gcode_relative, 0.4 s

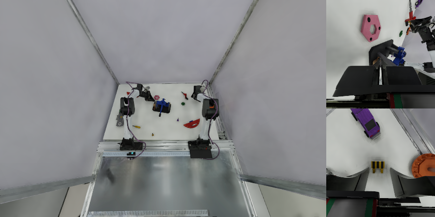R 501 -367 34, 54 -44 -72, -62 -78 0, 67. L 471 118 55, 12 -80 -59, 1 -60 80, 0. Camera -146 2 970, 49 1 -87, -1 -100 -2

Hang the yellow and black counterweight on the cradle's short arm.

T1 G91 G1 X2.6 Y-1.7 Z-3.0 A0.0 B0.0 C0.0 S67.3
T2 G91 G1 X0.0 Y0.0 Z0.0 A0.0 B0.0 C0.0 S0.2
